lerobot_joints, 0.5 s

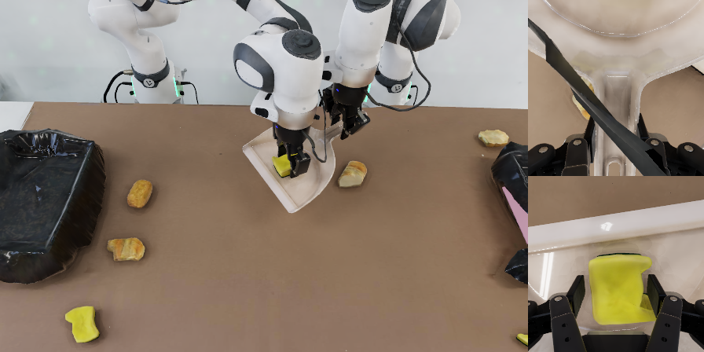R joints 12 22 33 -98 -13 117 118, 482 28 129, 0 0 -100, -92 -40 1, 65. L joints -20 -14 -16 -132 -3 119 27, 404 154 168, 0 1 -100, -83 -56 0, 36. Camera 1075 -42 880, -60 1 -80, 0 100 2
{"right_j1.pos": 11.9, "right_j2.pos": 21.8, "right_j3.pos": 33.0, "right_j4.pos": -98.0, "right_j5.pos": -13.2, "right_j6.pos": 116.6, "right_j7.pos": 117.8, "right_grip.pos": 75, "left_j1.pos": -20.0, "left_j2.pos": -14.5, "left_j3.pos": -15.6, "left_j4.pos": -131.7, "left_j5.pos": -3.2, "left_j6.pos": 119.0, "left_j7.pos": 27.1, "left_grip.pos": 41}

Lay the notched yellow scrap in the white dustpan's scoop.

{"right_j1.pos": 11.4, "right_j2.pos": 19.0, "right_j3.pos": 33.8, "right_j4.pos": -93.8, "right_j5.pos": -11.3, "right_j6.pos": 109.9, "right_j7.pos": 116.1, "right_grip.pos": 100, "left_j1.pos": -20.0, "left_j2.pos": -14.5, "left_j3.pos": -15.6, "left_j4.pos": -131.7, "left_j5.pos": -3.2, "left_j6.pos": 119.0, "left_j7.pos": 27.1, "left_grip.pos": 0}
